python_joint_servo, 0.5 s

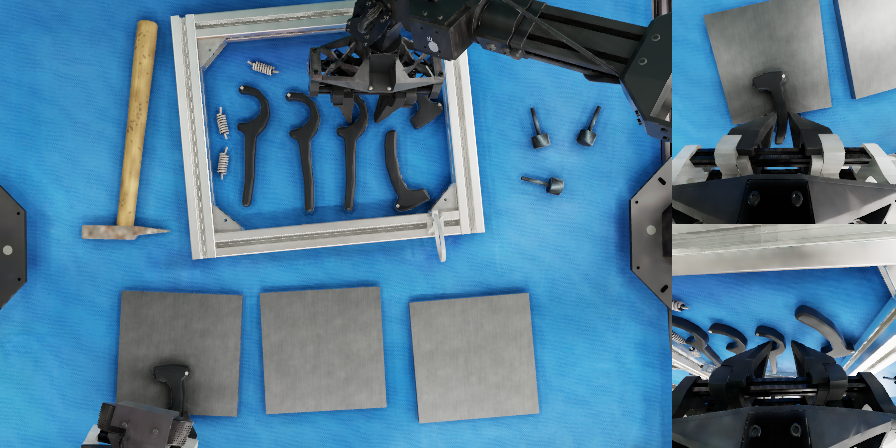R joints -31 34 1 24 61 46, 164 -47 16, -34 12 -93, 0 -99 -13, 29. L joints -49 21 20 21 64 -137, -213 191 27, 39 -9 -92, -23 -97 0, 16. Camera 1 -3 836, 2 -1 -100, -2 -100 1
right.servo_j([-0.534, 0.588, 0.023, 0.411, 1.071, 0.795])
right.gripper.move(0.029)
left.servo_j([-0.849, 0.372, 0.356, 0.368, 1.110, -2.391])
left.gripper.move(0.016)

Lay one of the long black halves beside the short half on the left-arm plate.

right.servo_j([-0.534, 0.590, 0.021, 0.408, 1.076, 0.795])
right.gripper.move(0.000)
left.servo_j([-0.845, 0.372, 0.357, 0.372, 1.111, -2.390])
left.gripper.move(0.000)
